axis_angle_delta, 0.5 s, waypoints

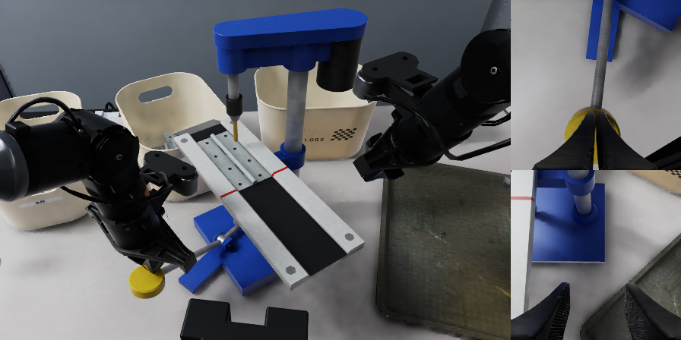R 279 -185 232, 43 24 -87, 47 -88 -1, 43. L 227 121 122, 10 -8 -99, -60 -80 0, 0. Camera -116 6 597, 73 -5 -68, -7 -100 0

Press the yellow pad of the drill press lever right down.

right position: -0.1 0.0 0.6; rotation: 0.09 -0.99 0.10 1.6; gripper: 4.4
left position: 0.0 0.0 0.0; rotation: -0.75 -0.65 0.13 0.1
